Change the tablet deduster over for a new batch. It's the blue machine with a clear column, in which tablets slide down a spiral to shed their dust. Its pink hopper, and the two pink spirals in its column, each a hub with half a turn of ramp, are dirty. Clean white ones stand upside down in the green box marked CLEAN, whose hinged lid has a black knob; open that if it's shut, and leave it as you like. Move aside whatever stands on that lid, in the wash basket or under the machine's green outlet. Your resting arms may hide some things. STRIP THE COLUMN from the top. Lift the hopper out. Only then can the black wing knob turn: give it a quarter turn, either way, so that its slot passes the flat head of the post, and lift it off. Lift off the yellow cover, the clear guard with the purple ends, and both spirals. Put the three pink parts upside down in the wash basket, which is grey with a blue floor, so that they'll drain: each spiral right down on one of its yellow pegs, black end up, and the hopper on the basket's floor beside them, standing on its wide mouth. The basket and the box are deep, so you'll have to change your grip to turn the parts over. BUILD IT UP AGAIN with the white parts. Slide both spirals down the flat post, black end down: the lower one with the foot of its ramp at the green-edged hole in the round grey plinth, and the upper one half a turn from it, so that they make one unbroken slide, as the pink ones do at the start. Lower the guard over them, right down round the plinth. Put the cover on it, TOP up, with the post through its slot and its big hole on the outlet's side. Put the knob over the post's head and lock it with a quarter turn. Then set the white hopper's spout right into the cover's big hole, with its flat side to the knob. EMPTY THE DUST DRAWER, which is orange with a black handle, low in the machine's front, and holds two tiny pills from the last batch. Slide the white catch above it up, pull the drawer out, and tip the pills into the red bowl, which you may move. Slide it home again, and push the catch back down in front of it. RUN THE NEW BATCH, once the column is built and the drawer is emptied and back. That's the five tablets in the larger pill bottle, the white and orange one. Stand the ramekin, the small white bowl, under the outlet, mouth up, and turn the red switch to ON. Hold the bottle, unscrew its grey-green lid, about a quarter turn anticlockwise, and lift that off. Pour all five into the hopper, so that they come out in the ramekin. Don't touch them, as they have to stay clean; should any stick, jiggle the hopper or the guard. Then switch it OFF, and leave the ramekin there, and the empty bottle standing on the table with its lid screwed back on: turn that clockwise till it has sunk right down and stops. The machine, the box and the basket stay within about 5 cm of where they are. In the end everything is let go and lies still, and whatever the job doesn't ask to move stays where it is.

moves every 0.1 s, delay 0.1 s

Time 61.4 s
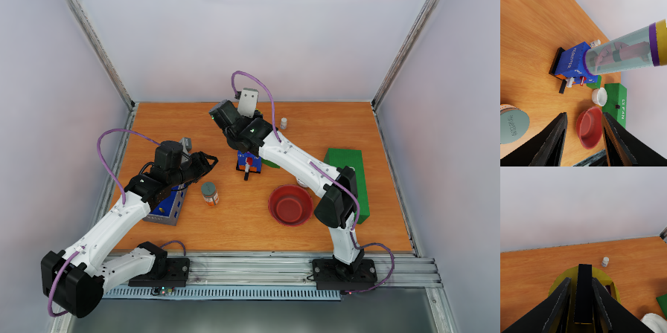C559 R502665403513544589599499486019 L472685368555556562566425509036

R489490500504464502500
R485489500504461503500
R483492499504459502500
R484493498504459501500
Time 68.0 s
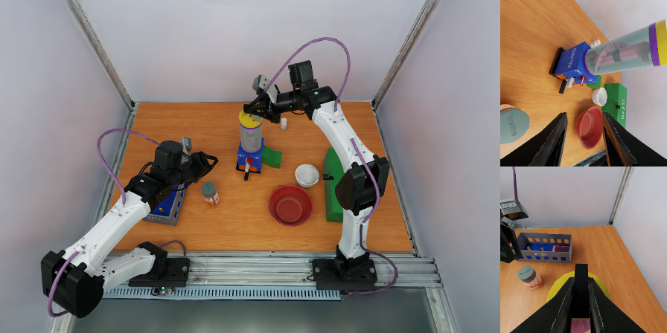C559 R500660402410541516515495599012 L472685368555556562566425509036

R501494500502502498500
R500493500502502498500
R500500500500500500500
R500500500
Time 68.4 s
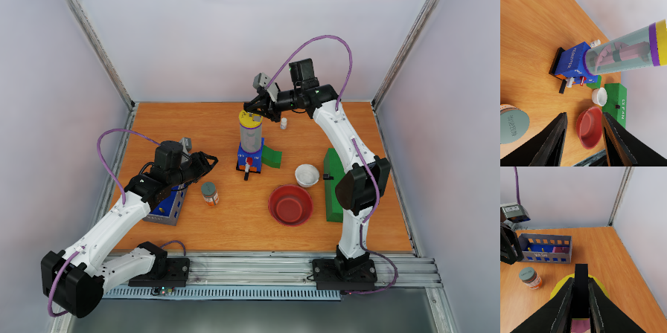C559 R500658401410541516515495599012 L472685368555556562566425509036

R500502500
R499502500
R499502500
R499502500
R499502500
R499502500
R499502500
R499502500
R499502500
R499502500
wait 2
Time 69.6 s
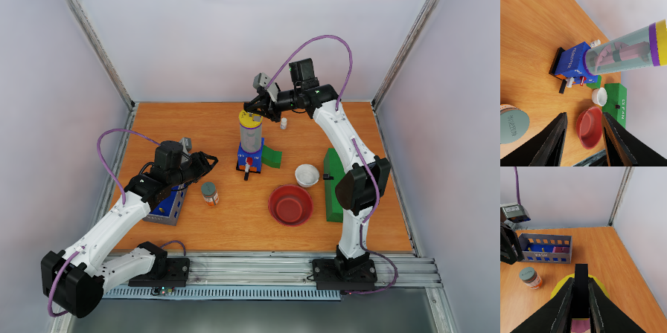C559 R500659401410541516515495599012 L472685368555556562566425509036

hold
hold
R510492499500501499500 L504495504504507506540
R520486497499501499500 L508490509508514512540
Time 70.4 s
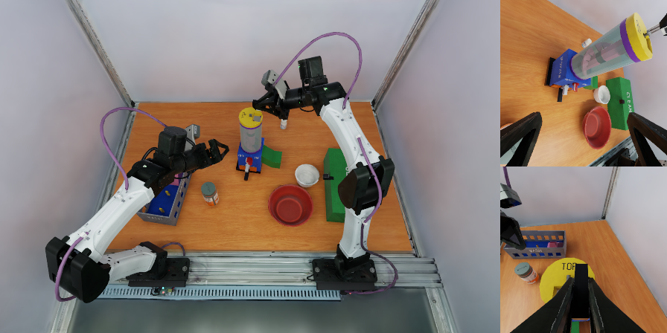C559 R509660406414545524526496597012 L477676374558557559577437485091

R554530548497548491500 L522473526524539530500
R551535553500550494500 L521474525524539530500
R551539555502550497500 L521474525524539529500
R552536556505550499500 L522475525524539527500
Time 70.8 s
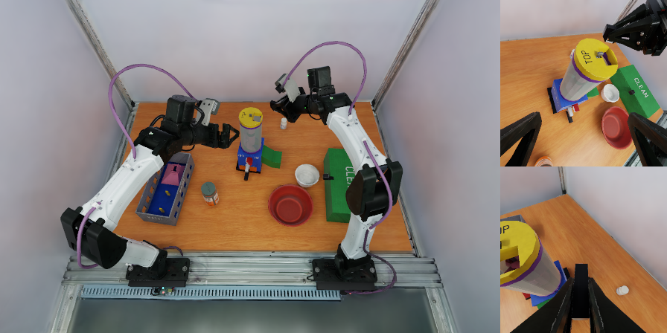C559 R523674416435557550560499580012 L485663385561558553578467446091

R552531556509549501500 L518479522520533522500
R552528555512549503500 L515484519516526517500
R550534553513547504500 L507497508509517512500
R549543552513546505500 L503504500503511508500
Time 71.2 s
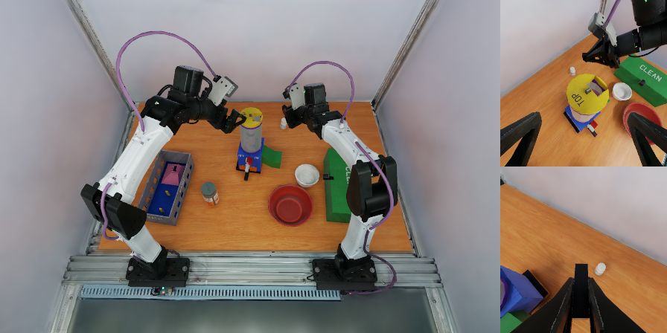C559 R535691427462559571587497550012 L491653394565559549563496422091

R547552549513545505500 L500510496499507505500
R545555546513543506500 L500508497498504502500
R543552542514541506500 L501507500498503501500
R540548539516538506500 L501507501
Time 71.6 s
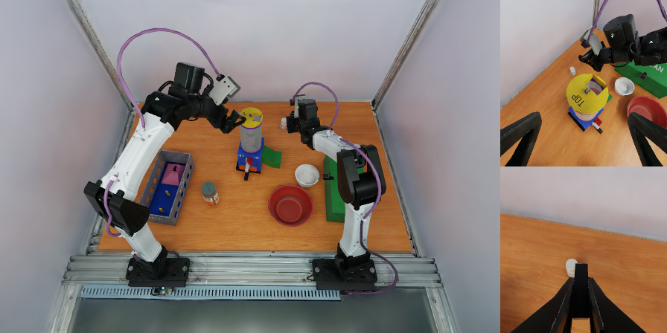C559 R545713438489555583599497515012 L492653394565561546558501418091

R532539530515531505500 L501507501
R526531523513524504500 L501505501
R518521516511517502500
R513516513510512502500
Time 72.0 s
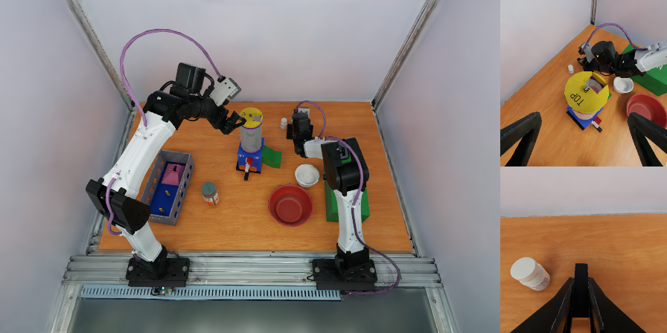C559 R552732444508551586600499491012 L492655394565562544556500417091

R509511511509509501500
R508509509507507500500
R507507507505506500500
R508508505503506499500
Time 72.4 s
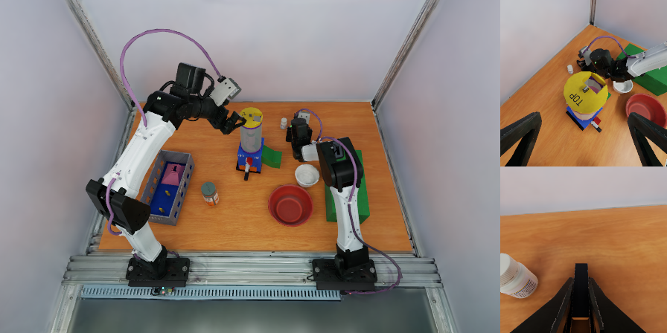C559 R553738446511547588599501487012 L492655394565562544556500417091

R508508503502506499500
R507508502501506499500
R507508501500505499500
R508508501499505498500
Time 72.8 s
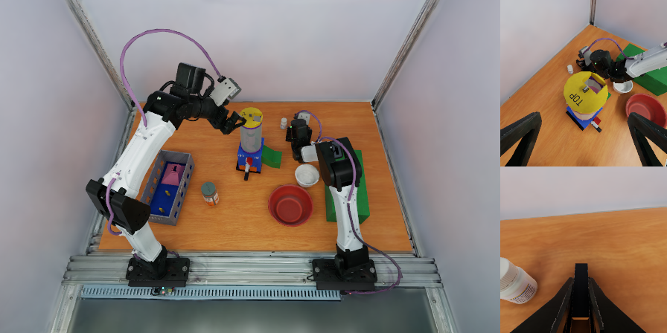C559 R553738447511544589599502486012 L492655394565562544556500417091

R508508501499505498500
R508508500499505498500
R507508500499505498500
R506507500498504498500
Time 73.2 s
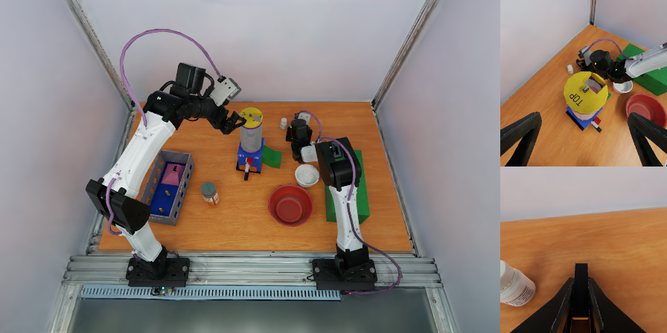C559 R554738447513543589599502485012 L492655394565562544556500417091

R504507499498503499500
R503507498497501499500
R502507497497500499500
R501507497497500499500
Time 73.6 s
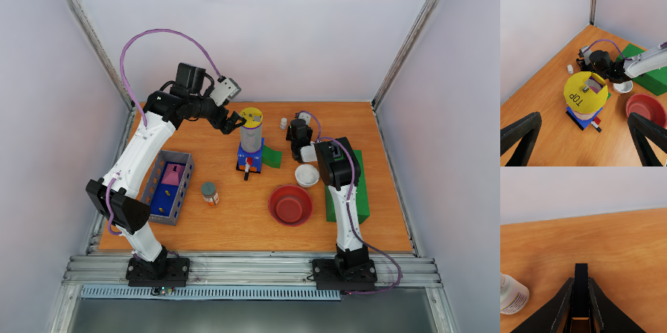C559 R555738448516542589598502482012 L492655394565562544556500417091

R500507497497500499500
R500507497497500499500
R501507497
R501506497
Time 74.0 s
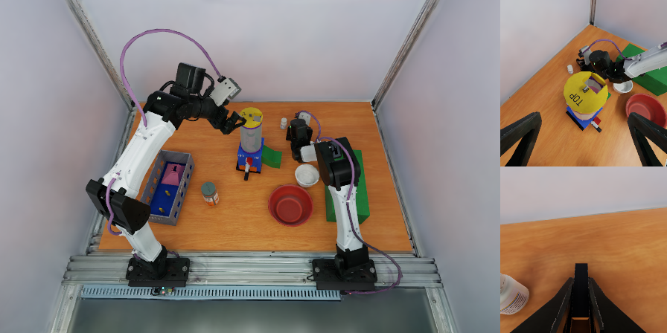C559 R555738448516542589598502482012 L492655394565562544556500417091

R500506497
R500506497
R500506497
R501506497
R500506497498499500539 L505504505501499500500
R500506497498499500539 L511508509502499500500
R499501499500499500527 L517514514
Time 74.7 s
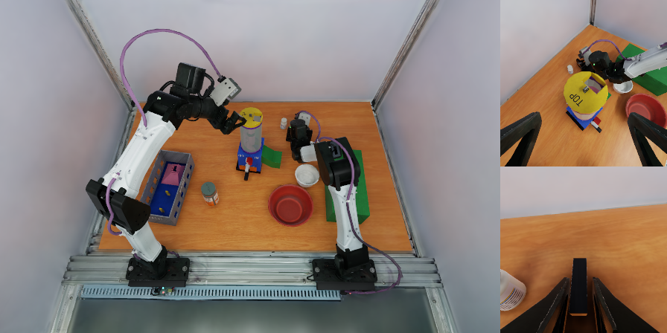C559 R556740447517545588598500481035 L492654394565561544556500417091

R496495501502498501500 L521522517501498500500
R495495501502497501500 L525530517
R496495501502497501500 L526532516
R495488491501498501500 L524528515
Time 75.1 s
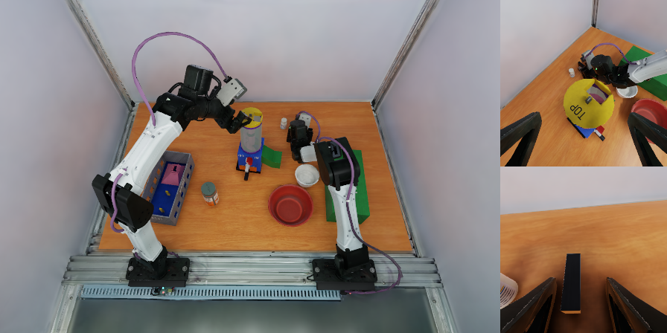C559 R556740447519545587598500479049 L497659398565561546557501418091

R494480480 L522525514499498500500
R494466461495495496494 L516518510
R492451447491493491494 L511513506
R494437446484486483490 L506509503
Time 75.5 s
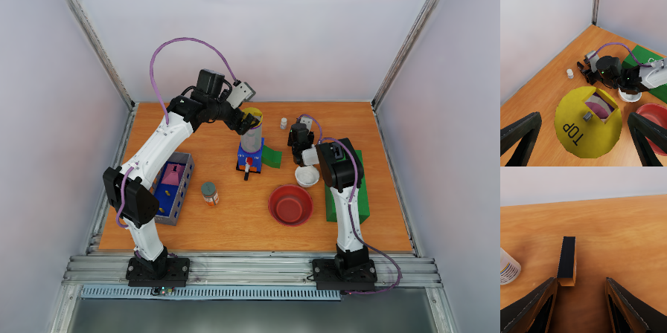C559 R557740438517550585598497481046 L502664401565561546557500418091

R498424452481480477494 L505507502
R504419460480475474500 L505507501
R509426457478473473500 L505508500
R510436455475470473500 L504508500
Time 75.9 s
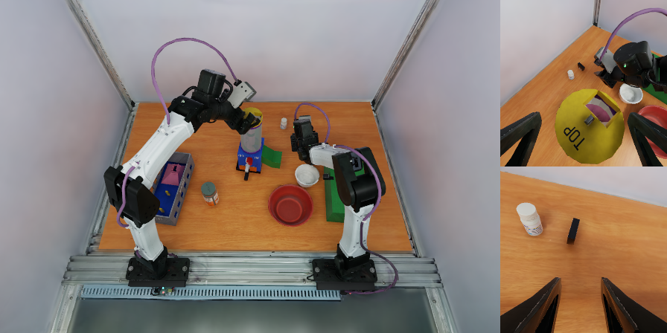C559 R556724422514565574597476502039 L502664402565561546558501419091

R511440454473468474500 L503507500
R514444451472465476500 L501505501
R516447448472462477500 L500502501
R517454444472460480500
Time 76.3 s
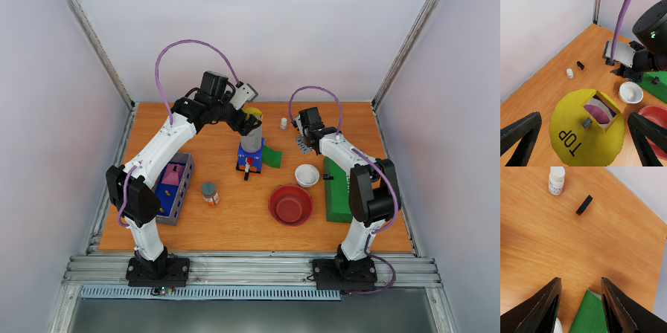C559 R559712408512582556583461540039 L503666402564561546558500419091

R515460443471458483500
R514469442472456488500
R514475443472455491500
R513487442473455496500
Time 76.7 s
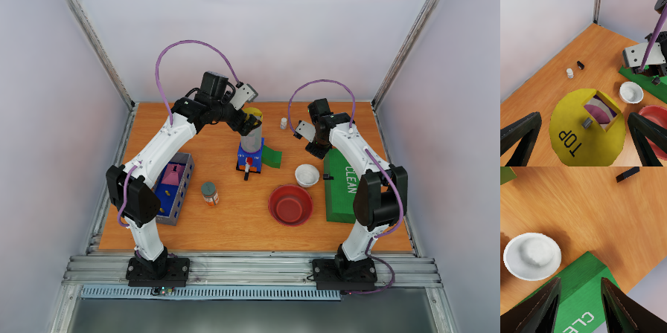C559 R563706392510595529554470579039 L503667402564561546558500419091

R512494443474455499500
R510498453479462502500
R509502461484469504500
R506500475491480504500
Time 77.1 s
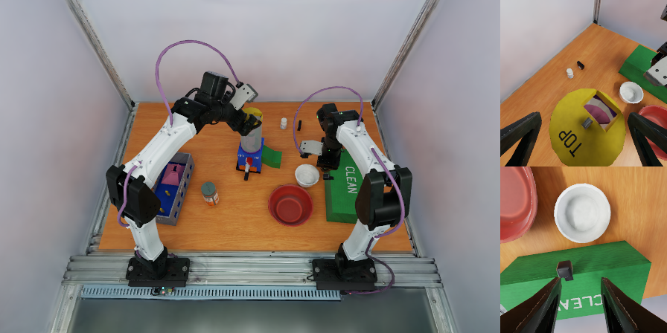C559 R568708377506600502520497598039 L503667402564561546558500419091

R503496486497488503500
R500489497502493503500
R499488501504496502500
R499488502505498502500
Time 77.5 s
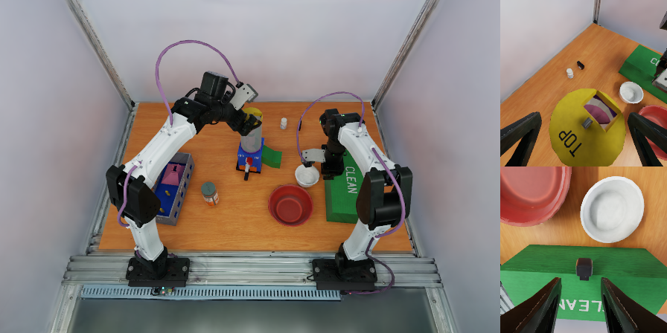C559 R569710372504600494508506599039 L503667402564561546558500419091

R500489502505498502500
R500489503505499502500
R500491503504500501500
R500495503
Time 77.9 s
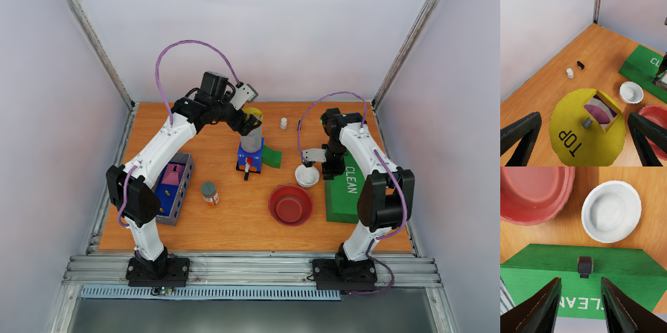C559 R569708371503600496506504600039 L503667402564561546558500419091

R500499502
R500500503
R500500503
R500500502
R500500502
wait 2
R500508503501500500500 L500499500500500500495
R500516505502500501500 L500500500500500500495
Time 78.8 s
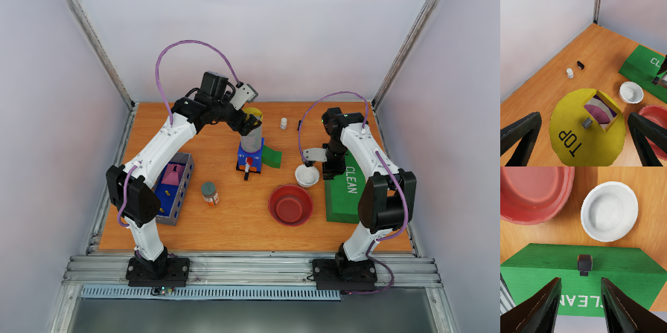C559 R569707371502600497506503600039 L503667402564561546558500419091

R500525505 L500500500500500500495
R501534502 L500499500500500500495
R501535499 L500499500500500500495
R501534498499499500500 L500500500500500500495
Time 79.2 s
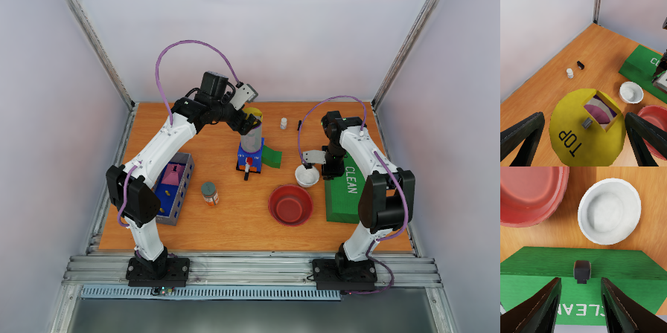C559 R569712372502600498506502600039 L503667402564561546558500419084

R500525499500499500495 L500499500500500500495
R500517501500499500495 L500499500500500500495
R500512501499499500495 L500499500500500500495
R500510499499499500495 L500499500500500500495
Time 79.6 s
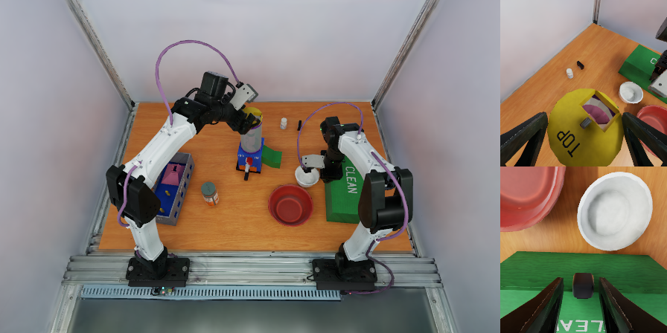C559 R569717372502600499507501600035 L503667402564561546558500419077

R500510497498499500495 L499499501500500500495
R500510497498499500495 L499499501501500500495
R501509497498499500495 L500499500500500500495
R500507498498499500495 L500500500500500500508
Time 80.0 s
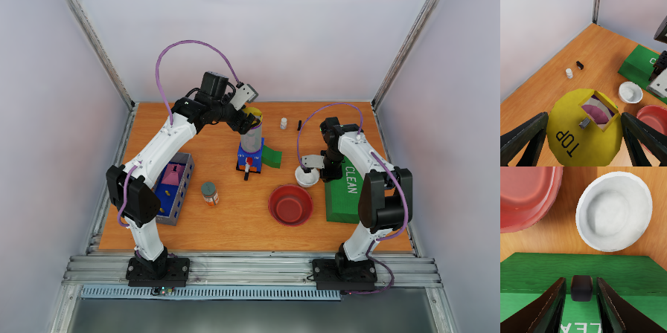C559 R569718372502600499507501600029 L503667401564561546558500419075

R500504499499499500495
R500501499500499500495
R500500499500500500495
R500499499500500500495
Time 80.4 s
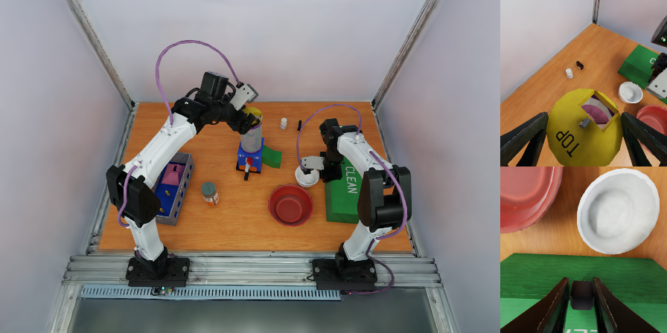C559 R569720372502600498506502600022 L503667401564561546558500419075

R500499498499500500495
R500499497499500500495
R500499497499500500495
R500499498499500500508
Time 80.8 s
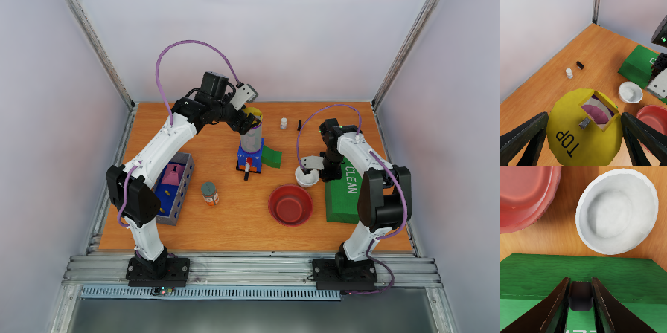C559 R569720372502600498506502600020 L503667401564561546558500419075

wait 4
R501499498
R502499496499500498500
R506489495498501492500
R510478494497501486500
R516465494497501479500
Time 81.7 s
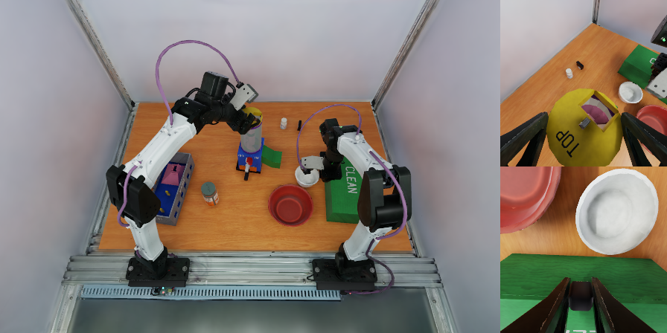C559 R569720372502600498506502600020 L503667401564561546558500419075

R522456493497500473500
R528455494497500470500
R533456494497500469500
R537458495498500469500
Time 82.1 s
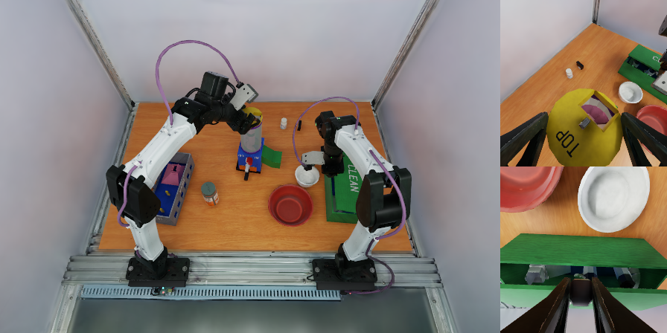C559 R572709372519598497506502600021 L503667401564561546558500419075

R541459496498500468500
R541463497499500472500
R541467499500500477500
R533476500500499482500
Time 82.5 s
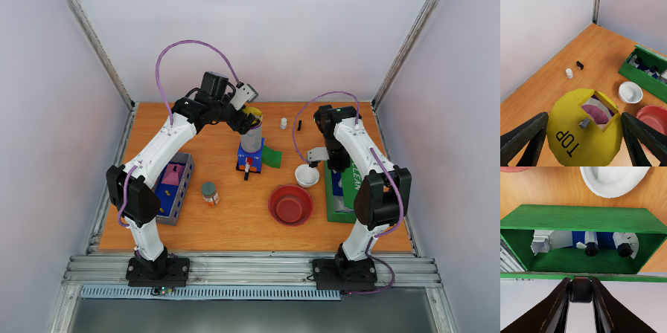C559 R578700371535593496506502600020 L503667401564561546558500419075

R526482500501499485500
R523485501501499487500
R522486501501499487500
R521487501501499488500
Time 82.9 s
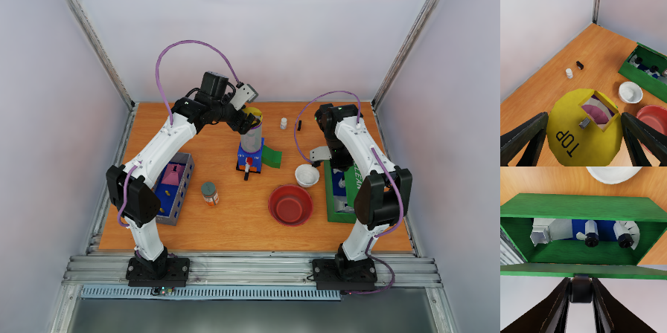C559 R580698371539592496506502600020 L503667401564561546558500419075

R520487501501499488500
R519488501501500489500
R517489501501500490500
R513492502501500492500
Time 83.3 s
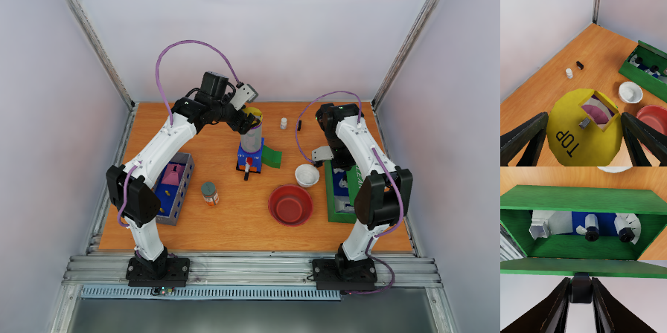C559 R583696371543590496506502600020 L503667401564561546558500419075

R508495502501500494500
R504498502501500496500
R502500502
R500501502
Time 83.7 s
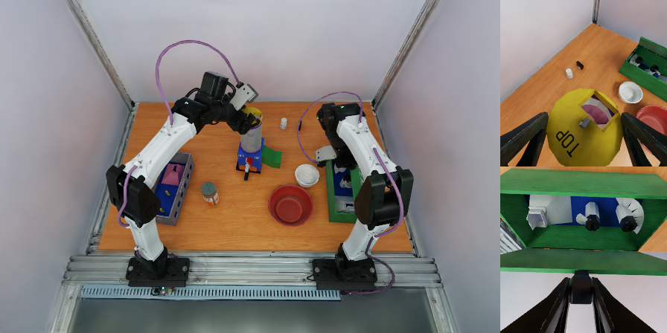C559 R586694371549587496505502600020 L503667401564561546558500419075

R498502502
R498502502
R497502502
R497502502
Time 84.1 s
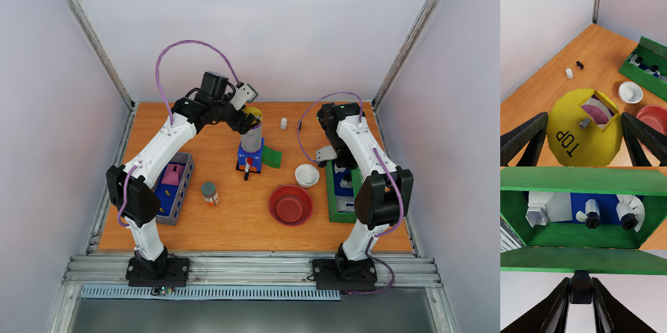C559 R586694371550587496505502600020 L503667401564561546558500419075

R497502502501500502525 L500494498499500501504
R497502502501500502525 L499488497
R496503502501500503518 L499479497
R494504502501500504500 L497473497
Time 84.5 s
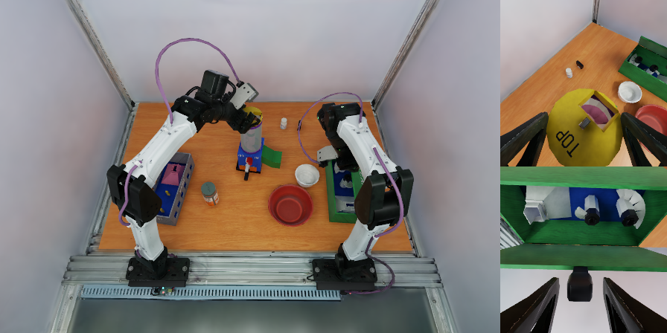C559 R587693371552586496505501600044 L503665402564562545558499419075

R493504502501500504500 L498470499
R493505502501500504500 L499471500501500500500
R485513503501500507500 L499484499
R477521504501499509500 L498496497
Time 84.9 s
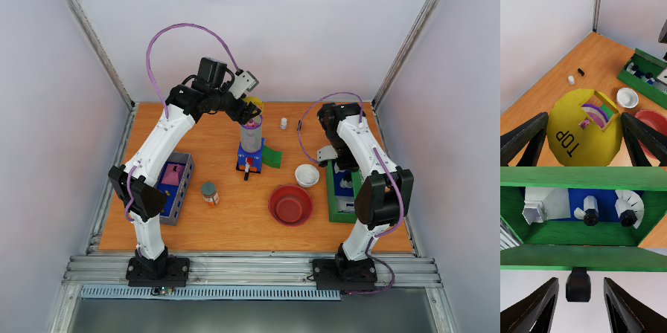C559 R587694371551586497505500600045 L504655402565560547558501419075

R476529504500498509500 L497503496498500502500
R478534503499498508500 L498502498
R493527500499498502500
R511520498498499497500
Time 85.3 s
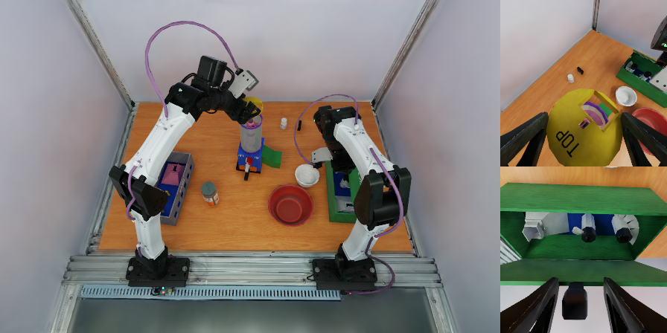C559 R582700372545589498504500600045 L503655402564561546558500419075

R524504497498499495500
R531489497498499494500 L500498500
R533479499499497499500 L500498500
R531474500501495503500
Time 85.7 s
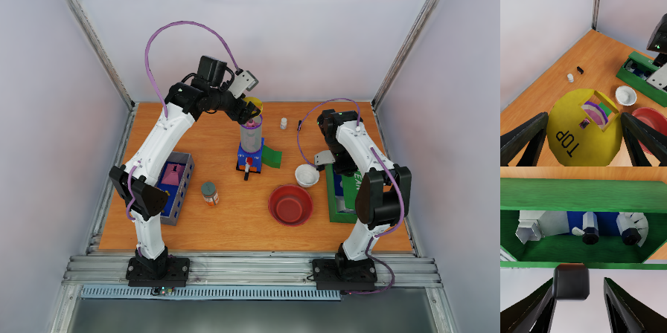C559 R587703372547588495506502600045 L503655401564562546558500418075

R533471501502494509500
R532471500503494513500
R531477499503494516500
R530483499503493517500
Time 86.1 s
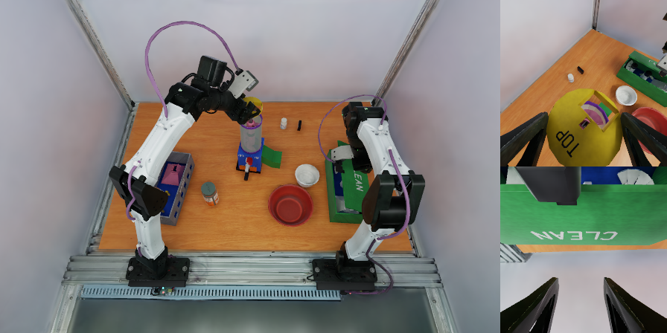C559 R600697372542591496508501600045 L503655402564562546558500419075

R528489498503494515500
R527491499503495513500
R514492502504494509500
R503492505504494506500
